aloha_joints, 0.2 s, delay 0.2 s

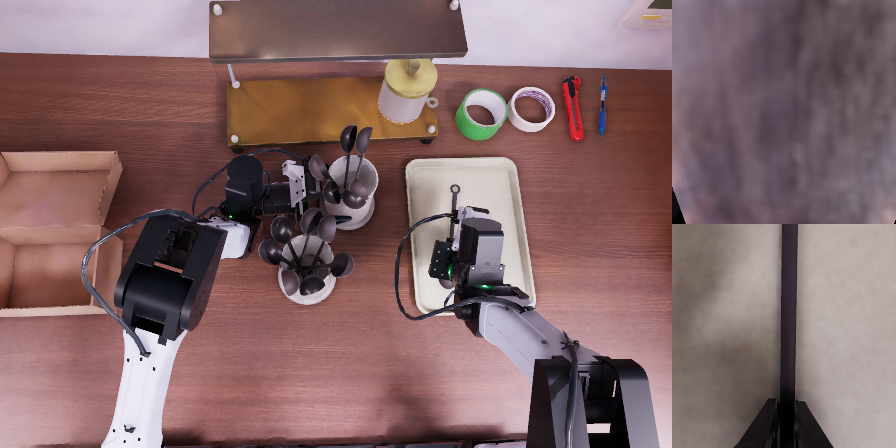R joints 0 99 37 7 5 7, 366 -260 17, 56 -8 -82, -15 -99 -1, 11. L joints -18 149 78 61 67 9, 451 -55 49, 9 -99 -6, -100 -9 0, 84. Camera 150 2 864, 29 -5 -96, -1 -100 5
[-0.319, 2.601, 1.367, 1.065, 1.175, 0.158, 0.89, -0.005, 1.727, 0.640, 0.118, 0.085, 0.129, 0.11]

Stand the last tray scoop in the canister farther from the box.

[-0.326, 2.600, 1.357, 1.077, 1.168, 0.155, 0.75, -0.006, 1.675, 0.687, 0.021, 0.090, 0.135, 0.00]
